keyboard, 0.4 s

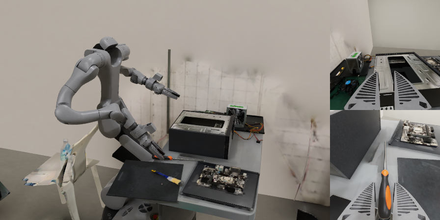R -18 856 1545, 67 74 -5, -8 0 -100, 51. L 82 612 1952, 87 35 -33, -36 1 -93, 40. Camera 884, 0 34 94, 100 0 0

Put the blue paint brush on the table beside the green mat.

R> a2 r4 w1 L> z2
